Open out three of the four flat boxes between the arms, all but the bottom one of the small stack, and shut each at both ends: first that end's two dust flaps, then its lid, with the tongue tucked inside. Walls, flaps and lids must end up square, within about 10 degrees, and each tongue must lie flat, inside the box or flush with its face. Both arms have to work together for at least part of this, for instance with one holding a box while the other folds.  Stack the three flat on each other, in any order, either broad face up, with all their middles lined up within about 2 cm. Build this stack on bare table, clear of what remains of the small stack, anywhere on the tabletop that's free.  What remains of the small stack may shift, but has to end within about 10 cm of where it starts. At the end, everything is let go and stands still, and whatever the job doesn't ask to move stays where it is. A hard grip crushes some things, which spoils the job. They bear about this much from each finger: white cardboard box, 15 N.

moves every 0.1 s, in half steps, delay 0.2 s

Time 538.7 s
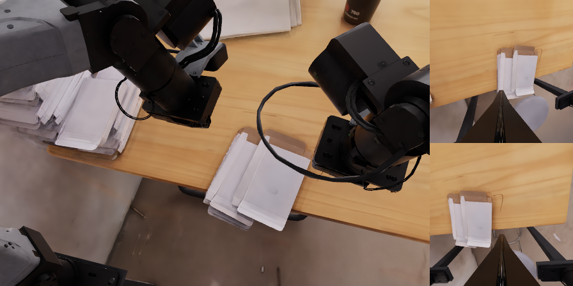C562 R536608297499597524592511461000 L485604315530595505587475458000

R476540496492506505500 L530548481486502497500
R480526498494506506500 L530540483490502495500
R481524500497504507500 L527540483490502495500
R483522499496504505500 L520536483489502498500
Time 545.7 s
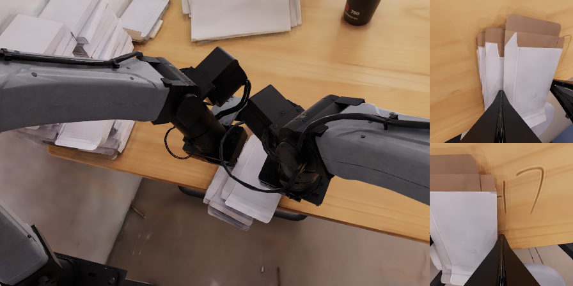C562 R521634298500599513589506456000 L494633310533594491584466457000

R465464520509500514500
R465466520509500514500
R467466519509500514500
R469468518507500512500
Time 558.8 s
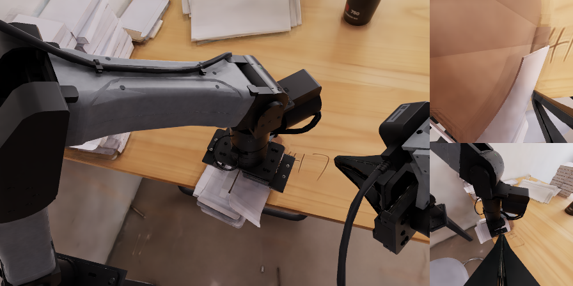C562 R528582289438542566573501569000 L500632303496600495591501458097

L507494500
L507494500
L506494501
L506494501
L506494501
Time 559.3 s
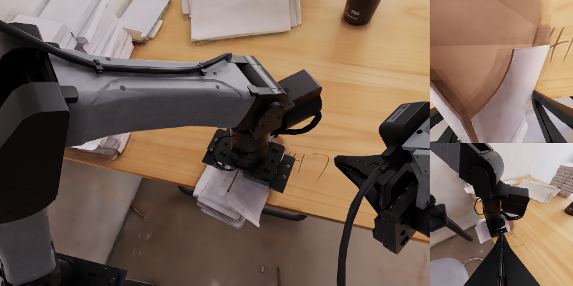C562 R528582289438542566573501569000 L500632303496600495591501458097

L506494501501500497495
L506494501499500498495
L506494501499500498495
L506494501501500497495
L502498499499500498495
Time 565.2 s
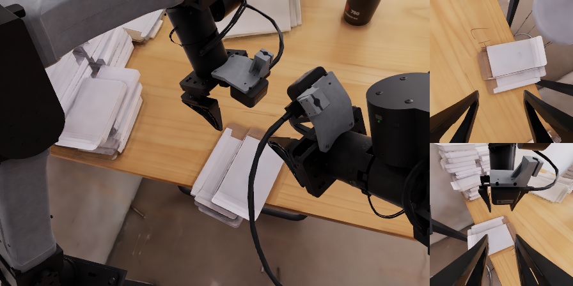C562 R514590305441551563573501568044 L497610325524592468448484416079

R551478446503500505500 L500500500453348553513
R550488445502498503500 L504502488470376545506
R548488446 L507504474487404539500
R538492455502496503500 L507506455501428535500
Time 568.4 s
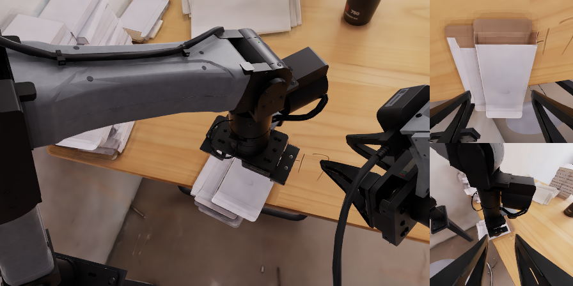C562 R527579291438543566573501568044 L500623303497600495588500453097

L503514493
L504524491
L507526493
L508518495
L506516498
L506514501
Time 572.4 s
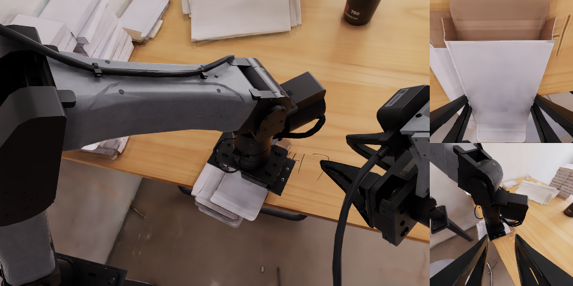C562 R527579291438543566573501568044 L501632302497600495588500452087

R494508509 L501460502
R488516515 L505444504496512490500
R486516519 L516432511495524477500
R486522519 L517414523491534468500
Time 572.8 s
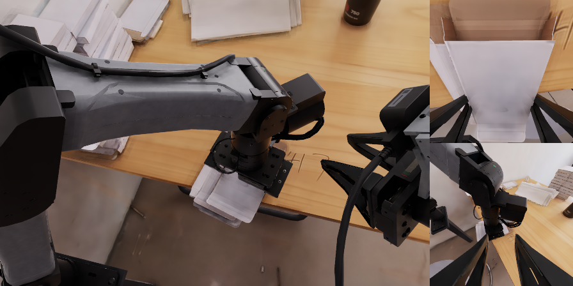C562 R527578291438541566573500568044 L499631301493600493588503452087

R484522515 L514402534492538465500
R482518513 L507404552491540463500
R482518516 L504410559491542463500
R482520516 L498426568489544464500
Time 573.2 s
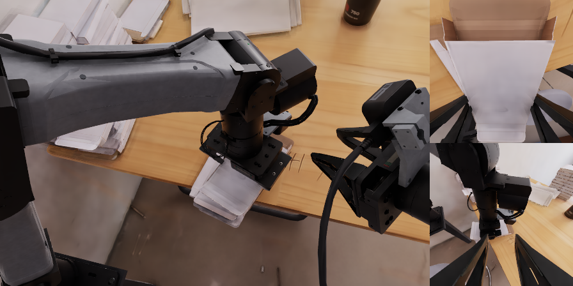C562 R524581294438542566573500568044 L499621303503599486577489437087

R482522516 L497436573490546461500
R482522516 L496452576490548461500
R482520516 L493472575489548464500
R482520516 L495492563487550468500
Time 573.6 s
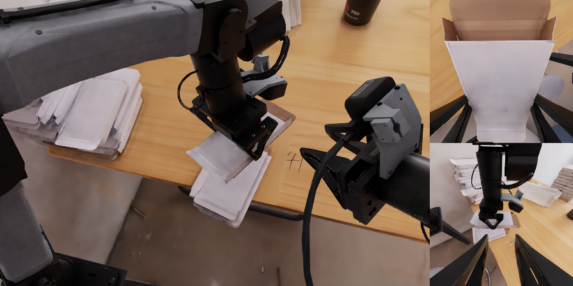C562 R522583297438542566573500568044 L496612313513597479563476427087

R481520515 L497498552486550466500
R482520516 L507496533503580460500
R482520516 L512494523521610451500
R482520516 L513492513534632445500
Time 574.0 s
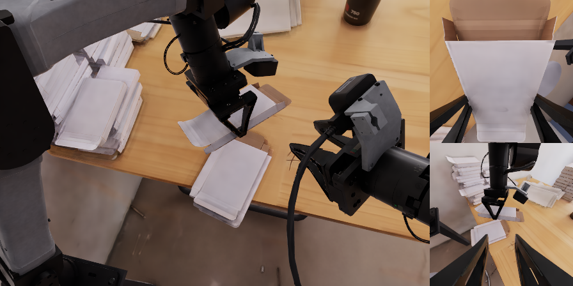C562 R520585300438542566573500568044 L493611322519593468541463417087

R481518515 L509492511539644442500
R484516512 L508494509541648441500
R486512511 L507496512544652442500
R484510512494500499500 L507496512532608456500
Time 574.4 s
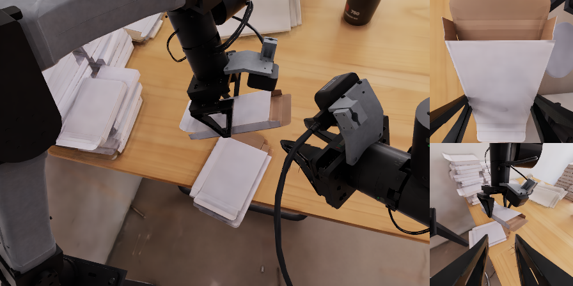C562 R517588303438543566573500568044 L495611324521592468465476409087

R482508513493500497500 L506496510518566472500
R480502517493500497500 L506496510508530483500
R480488520496500498500 L507496512502514489500
R479480523498500497500 L506496510500504493500
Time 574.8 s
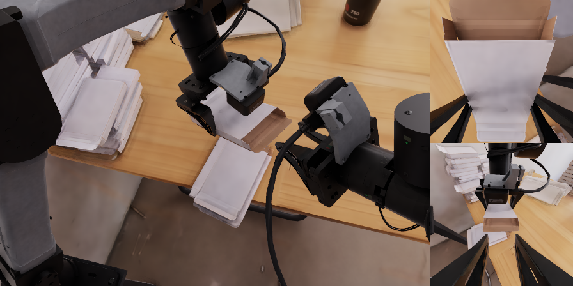C562 R516593304440548564573501568044 L496611324522593470426495433087

R478480521498500497500 L507496512498500494500
R480482520 L504498510
R484482515 L501500509
R487480513 L499500506
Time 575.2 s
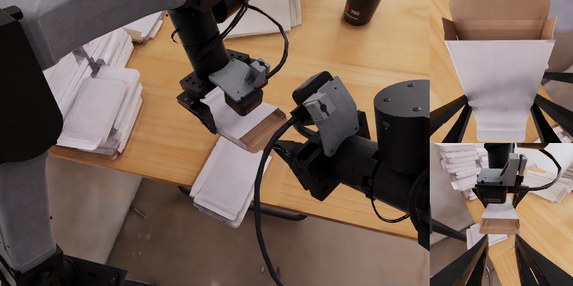C562 R514593306441551562573501568044 L497610325524592470424498435087

R489478512
R488478510
R488480510
R488480510
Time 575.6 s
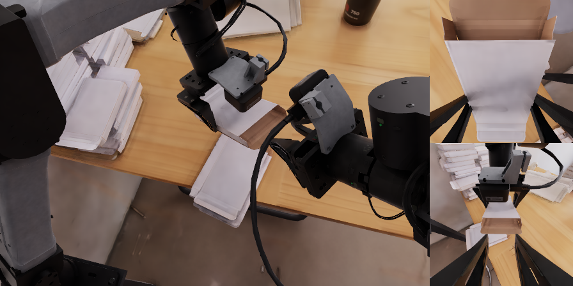C562 R514593306441551563573501568044 L497610325524592469425498434087

R491484508
R495490503
hold
hold
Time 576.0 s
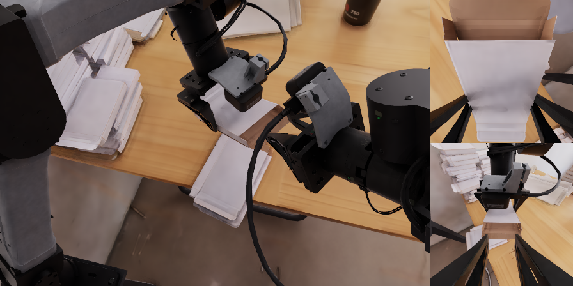C562 R513591307441550563573500568044 L497610325524592469425498434087

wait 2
R491508513493502500500
R482514523488504500500
R478520528491504501500
R479522523494502502500
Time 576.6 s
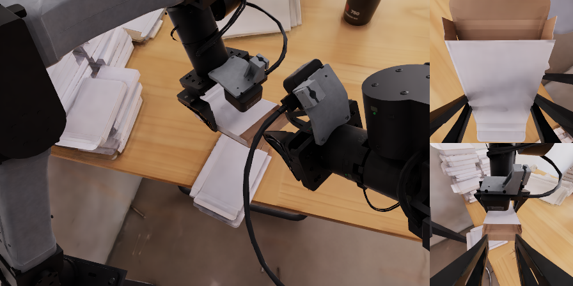C562 R512591308441551562573502568044 L497610325524592469425498434087

R489520512
R494516506
R502518499
R508532490
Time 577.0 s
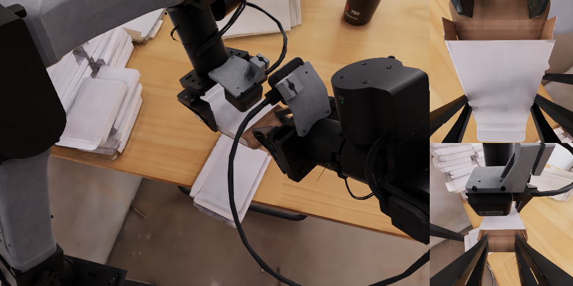C562 R509595312442554561574504567044 L497610325524592469425498434087

R513544483
R517552478495500496500
R517536478
R518524477
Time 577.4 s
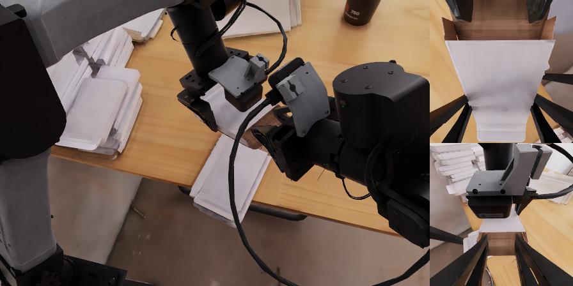C562 R508596312441552562574504567044 L497610325524592469425498434087

R515504483496500498540
R511490488499500498540
R507480496500500500533
R500470504504500502516
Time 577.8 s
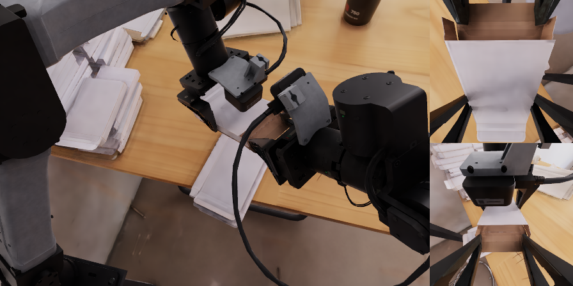C562 R510599310442554561574504567074 L497610325524592469425498434087

R496468509508500505507
R495478508507500503500
R495490508
R493494511
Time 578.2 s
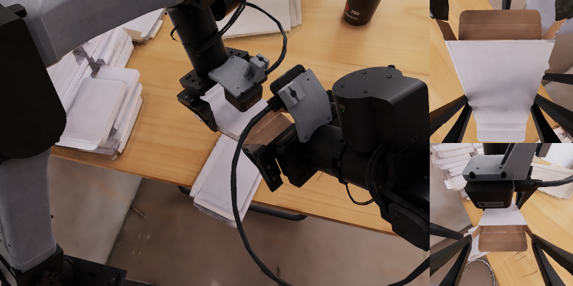C562 R510598310442555560574505567098 L497610325524592469425497434087

R490502511
R492506510501500502495
R492504510501500502495
R496502509 L502500496
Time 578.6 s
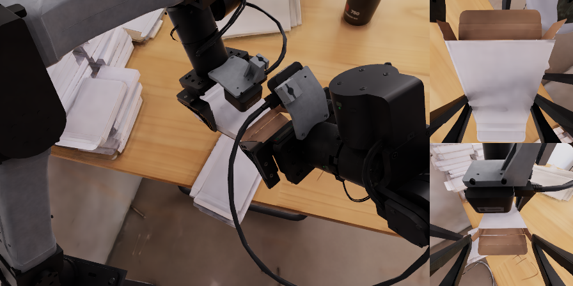C562 R508597311442554561574504567097 L497610325524592469425497434087

R499500510 L504498495
R500500507 L506498494
R502500506 L506498494
R502500506 L504498495
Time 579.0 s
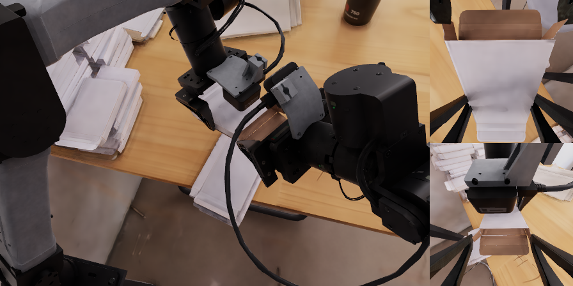C562 R507598312441554560574505568094 L496610326523592470425497433087

R502500506 L504498495
R502500506 L504498495
R503500505 L504498495
R505500504 L504498495
R504500502 L504498495
R504500502 L504498495
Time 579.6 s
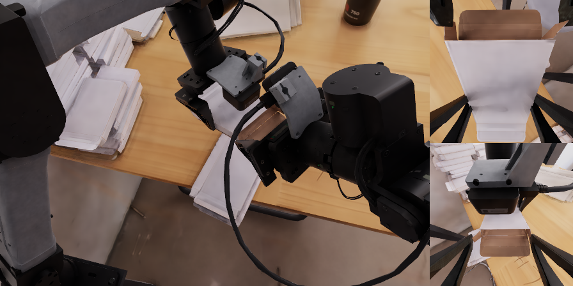C562 R507598312441554560573505568094 L496610326524592470426497433087

L501500494
L501500497
R501504497 L496502500
R500504496 L492504503505502504500
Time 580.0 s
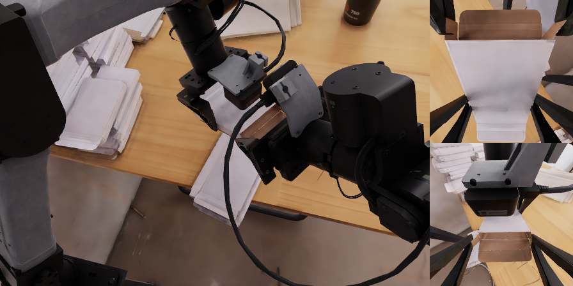C562 R507597313442553561574504567094 L498610325527591468426498433087

R498504497 L492504503505502504500
R498502497 L492504503503502505500
R497502495 L492504503
R498502497 L495502503
L497502502
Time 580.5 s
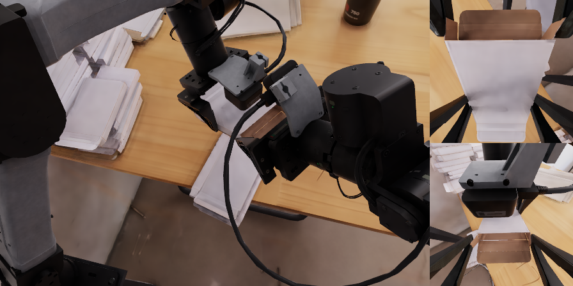C562 R507597313442553561574504567094 L497610325525591468425498433087

hold
hold
R501502497500500500495
R501502497500500500495
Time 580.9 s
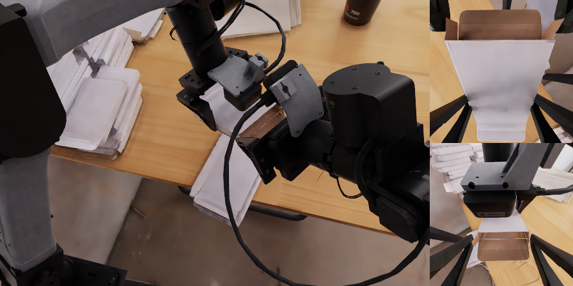C562 R507597313442553561574504567094 L497610326524592469425497433087

R501502497500500500494
R501502497500500500494
R501502497500500500494
R502502499500500500494
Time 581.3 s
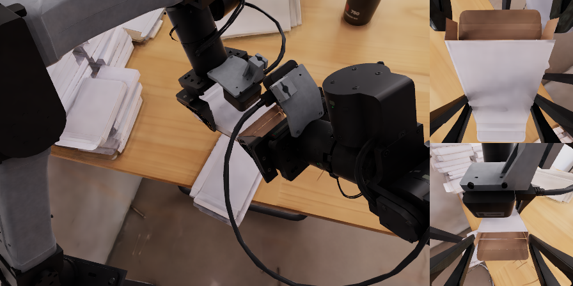C562 R507597313442553561574504567086 L497610326524592469425497434087

R502502499500500500494
R502502499500500500494
R501502497500500500494
R501502497500500500494
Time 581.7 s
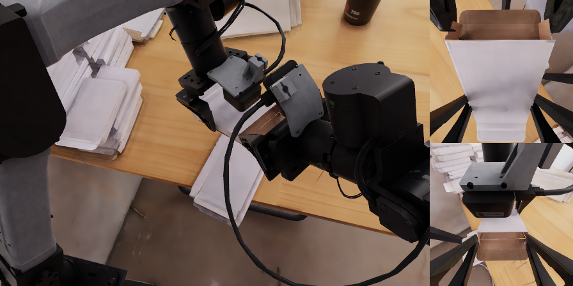C562 R507597313442553561574504567078 L497610326524592469425497434087

R502502499500500500494
R502502499500500500494
R502500499500500500494
R500500500500500500494
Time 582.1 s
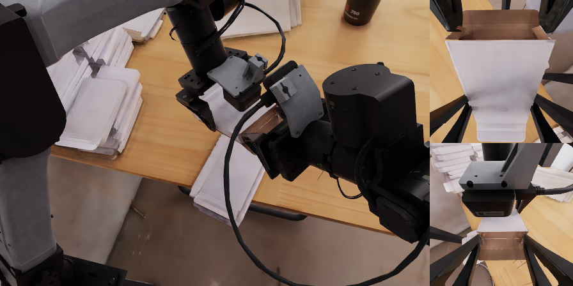C562 R507598313442553561574504567069 L497610326524592469425497434087

R500500500500500500495
hold
hold
hold
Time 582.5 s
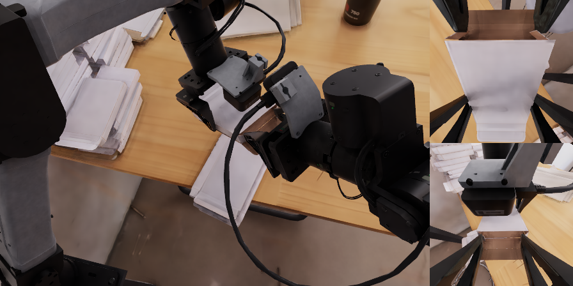C562 R507598313442553561574504567062 L497610326524592469425497434087

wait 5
R498500501
hold
R498502504
R494502506
R493506507
R492508510
R493508511
R495506510
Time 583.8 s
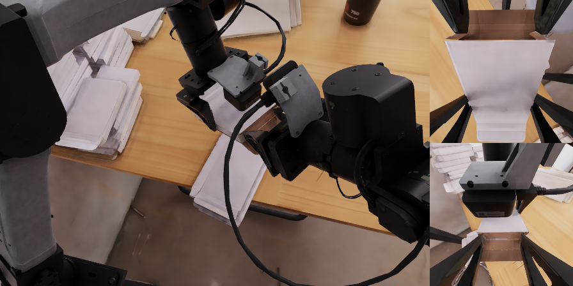C562 R507598313442553562574504567062 L497610326524592469425497434087

R495502510
R494498509
R495498508
R495498508
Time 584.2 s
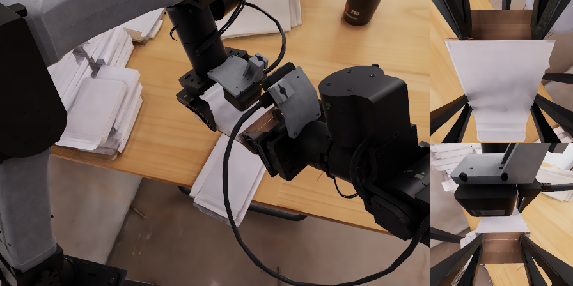C562 R507599313442554561574504567062 L497610326524592469425497434087

R499492503
R505488497
R521474477501500502537
R536462460503500501537
R538456455510500505518
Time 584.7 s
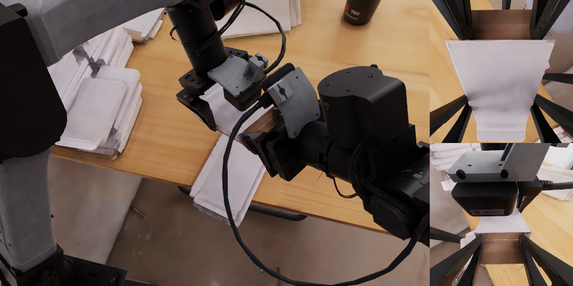C562 R507600313442555561574505567081 L497610326524592469425497434087

R535464461517498508500
R532482465517496508500 L498500501488458515500
R531488466516496506500 L498500501475418528500
R520490475512496504500 L500500500466384540500
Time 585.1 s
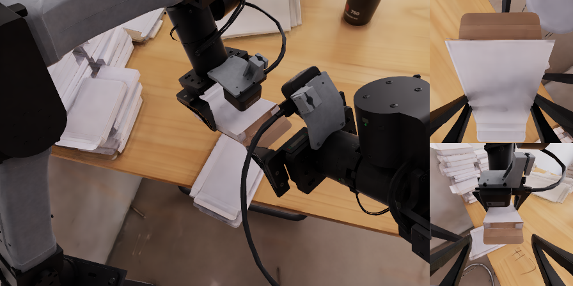C562 R512593307441549564575503566098 L497610326524592469426497433087

R509490485508496502500 L497500499461366546500
R505496492504496500500 L497500499456358549500
R505500492 L496500498455354552500
R505498492 L496500498455352552500
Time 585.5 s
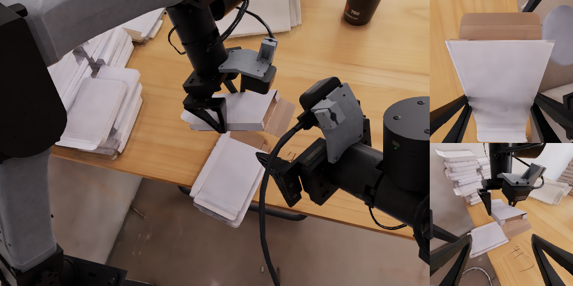C562 R514592305439544566574503567098 L496610325524591467470475408087

R505498492 L497500499455350552500
R504496495 L497500499453350553500
R502498496 L496500498453350553500
L497500499455350552500
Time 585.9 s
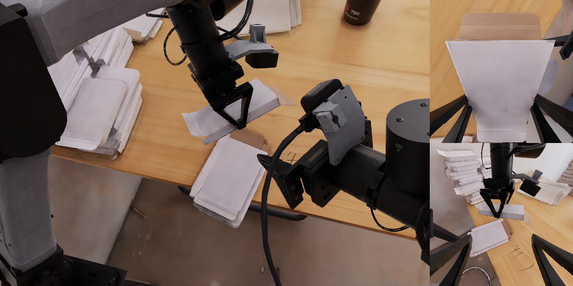C562 R515592304439543566574502567098 L495610324525590464550456425087

L496500500456350554500
R494510509 L494500499454352555500
R486518516502500499500 L494500499454352555500
R481530522 L496500500456352554500
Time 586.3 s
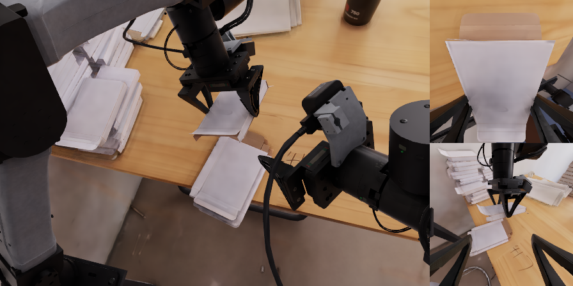C562 R515591304438542566573501568098 L495610323527589463593466488087

R479546523498498497500 L497500502456350554500
R481544522 L497502502468390539500
R485540517 L494502502481432526500
R487536513 L493502500491464515500
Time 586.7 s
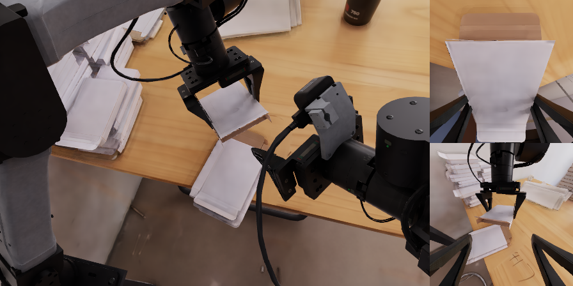C562 R512594308437539567573500568098 L496609322530588464584494554087

R488526507 L494502502496480509500
R488524507498500497500 L494502502499488506500
R486522509 L493502500499492506500
R485526510 L493502500
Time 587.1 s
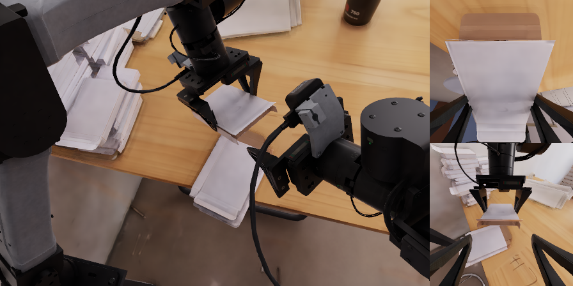C562 R511597310438540567573500568098 L496609322530588464576500565086

R485528510 L493502500
R484522508500500496500 L493502500
R485516507 L493502500
R489512505 L496500500
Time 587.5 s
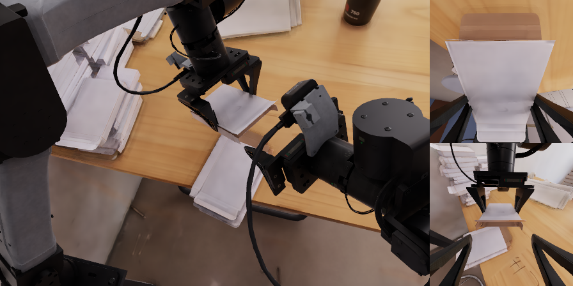C562 R510599311437540567573499569098 L496609322530588464574502567086

R490510504 L497498502
R492508503 L498498501
R492508503
R492508503
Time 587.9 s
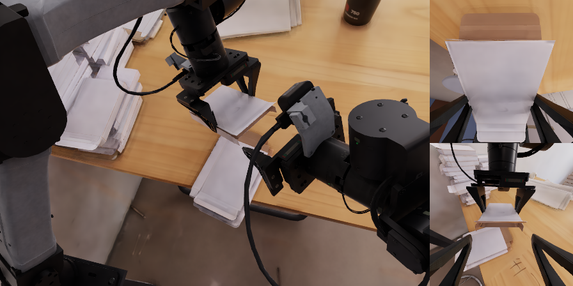C562 R510600311437540567572499569098 L496609322529589465574502567086

R493506504
R496500505
R496496505
R498492504
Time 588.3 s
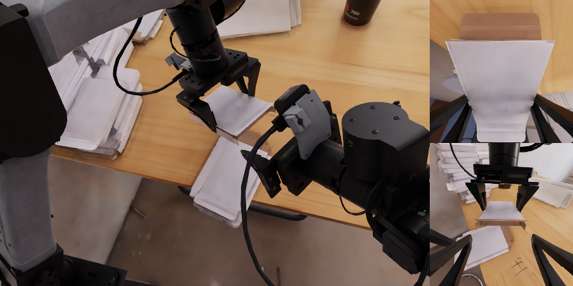C562 R509602311438542566572498569098 L496609322529589465574502567086

R498492504
R498492504
R498492504
R498494504
R498496501
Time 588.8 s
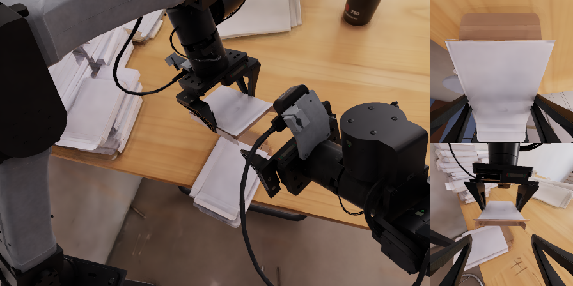C562 R509602311438542567573498569098 L496610322529589465574502567086

hold
hold
R494502506499500503500
R489504509
R486508511
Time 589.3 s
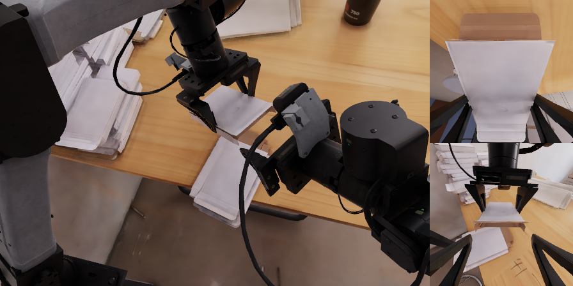C562 R509601312438541567573498569098 L496609322529589465574502567086

R488508510497498502500
R489506509
R491504508498500504495
R491506508498500504495
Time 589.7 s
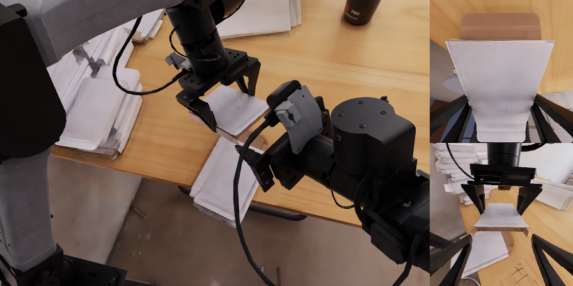C562 R507602314438541567572498569098 L496609322529589465574502567086

R493506504
R496504500
hold
hold
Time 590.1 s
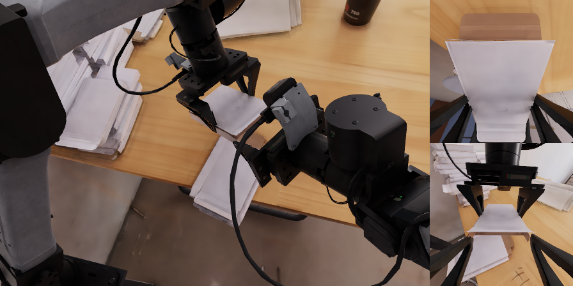C562 R506603315438540567572498569094 L496609322529589465574502567086

hold
R499500498498500501495
R499500498498500501495
R499500498498500501494
R499500498498500501494
R500500500500500500494
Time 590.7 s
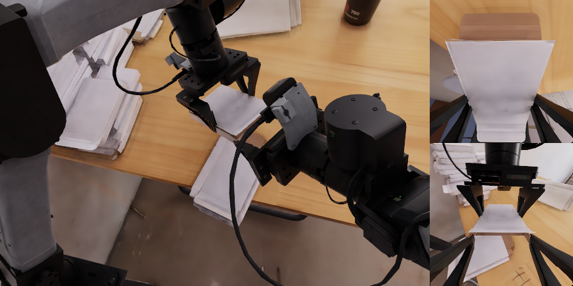C562 R506603315437540567573499569088 L496609322529589465574502567086

R500500500500500500494
R500500500500500500494
R501500502500500500494
R501500502500500500494
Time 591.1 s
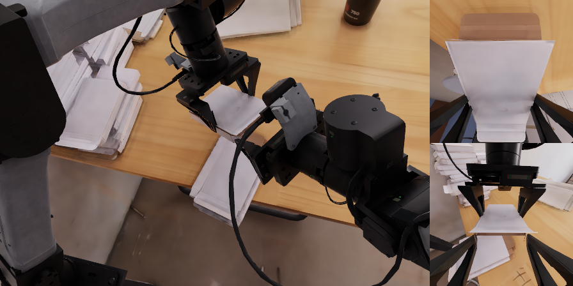C562 R505603315437540566572499569079 L496609322529589465574502567086

R500500500500500500494
R503500501500500500494
R503502501500500500494
R502502499500500500494
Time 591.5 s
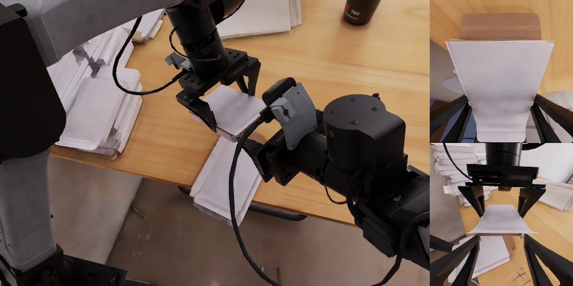C562 R505603315437540566572499569070 L496609322529589465574502567086

R502502499500500500494
R502502499500500500495
hold
hold
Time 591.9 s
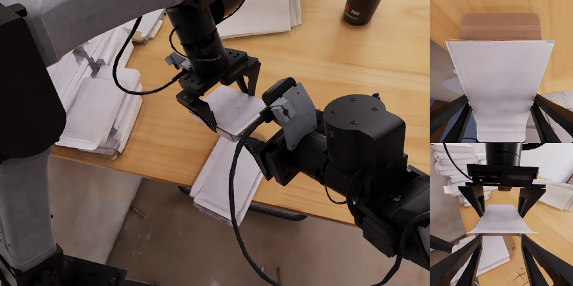C562 R505603315437540566572499569062 L496609322529589465574502567086

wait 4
R500504500
hold
R500504500
R498504501
R497506502
R495506503
R494504506
